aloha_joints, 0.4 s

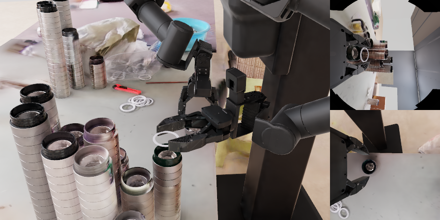R joints 113 -167 -65 -118 -121 55 -67, 109 -6 62, 1 0 -100, 99 -10 1, 83. L joints 61 42 -14 -123 5 -39 63, 227 345 255, 92 40 0, 40 -92 0, 56. Camera 255 939 695, -4 -85 -53, -100 4 1
[1.058, 0.728, -0.241, -2.142, 0.083, -0.677, 1.099, 0.52, 1.971, -2.922, -1.130, -2.056, -2.116, 0.966, -1.170, 0.77]

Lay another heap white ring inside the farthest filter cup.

[1.077, 0.722, -0.217, -2.136, 0.094, -0.691, 1.077, 0.46, 2.017, -2.909, -1.157, -2.035, -2.096, 1.008, -1.180, 0.77]
